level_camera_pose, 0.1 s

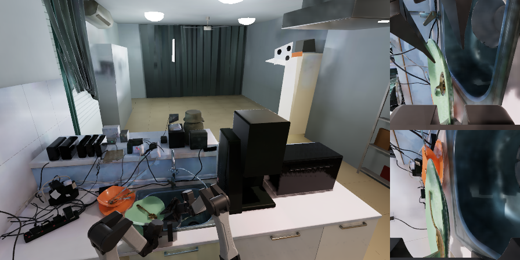R -184 914 896, -89 38 24, 39 92 -3, 46. L -273 904 828, -17 35 92, 5 94 -34, 4. Camera 992, 0 38 93, 100 0 0
R454728474411538524539592497046 L432726457483535592505594466004

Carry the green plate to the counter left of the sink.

R452726477411537527538592500046 L432726457483535592505594466000
